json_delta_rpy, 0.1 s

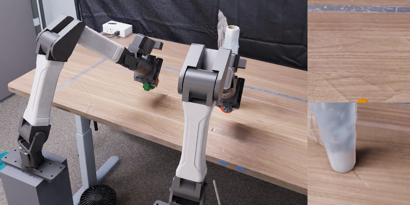R 454 -200 77, 78 10 -62, 13 -99 1, 39. L 498 108 66, 81 1 -59, 1 -100 -1, 35. Camera -655 -500 796, 75 39 -53, 46 -89 0

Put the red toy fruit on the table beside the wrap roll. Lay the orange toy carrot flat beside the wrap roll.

{"right": {"position": {"x": 8.4, "y": -9.4, "z": -0.5}, "rotation": {"roll": -0.1, "pitch": 0.1, "yaw": 0.6}, "grip": 0.45}, "left": {"position": {"x": 5.2, "y": -12.5, "z": -0.5}, "rotation": {"roll": 0.0, "pitch": 0.0, "yaw": -0.3}, "grip": 0.39}}
